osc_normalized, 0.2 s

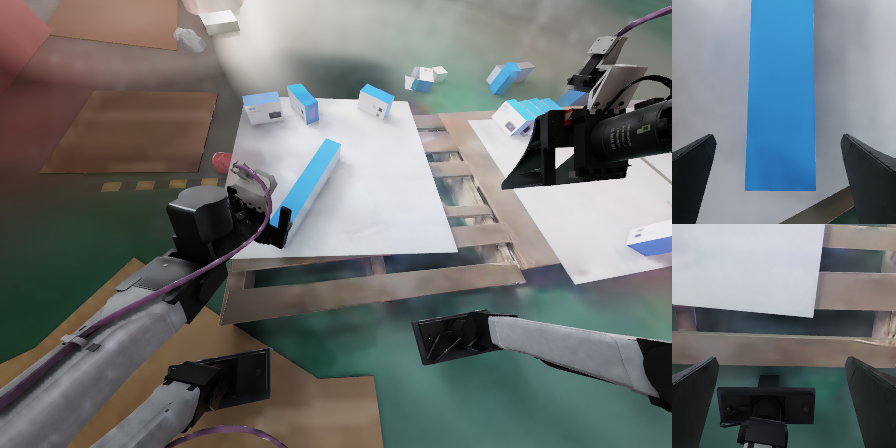R 270 -342 305, 47 1 -88, 0 -100 -1, 87. L 338 150 123, 72 -46 -52, -54 -84 -1, 87. Camera 113 57 557, 39 -12 -91, -14 -99 7

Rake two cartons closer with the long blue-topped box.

[0.000, 0.000, 0.000, 0.000, 0.000, 0.000, -1.00, 0.003, -0.003, -0.017, 0.002, 0.008, 0.000, -1.00]
